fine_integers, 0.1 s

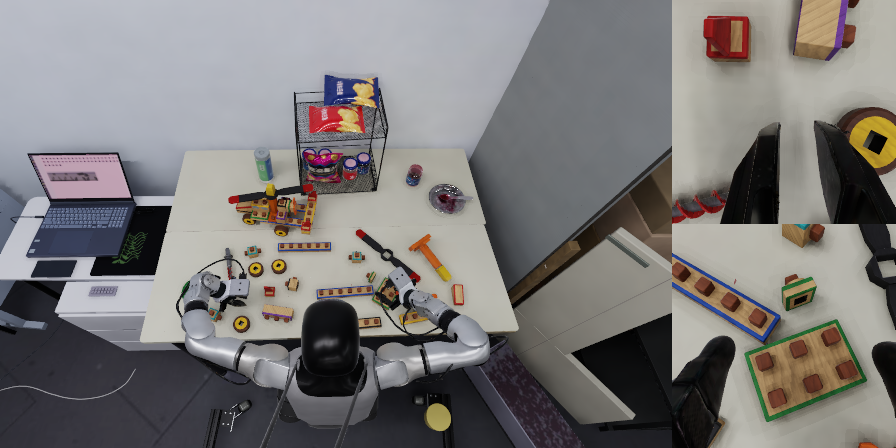R 279 -184 89, 58 42 -70, 60 -80 1, 76. L 244 279 59, 0 -50 -87, -100 -1 0, 19. Camera -157 8 1169, 53 -2 -85, -1 -100 2
27893,-18394,8867,-25563,-8489,-10809,7612,24420,27928,5947,19324,-19194,5175,1907

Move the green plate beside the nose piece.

27741,-18376,8387,-26946,-5985,-11100,7732,24414,27935,5937,19328,-19180,5153,1956
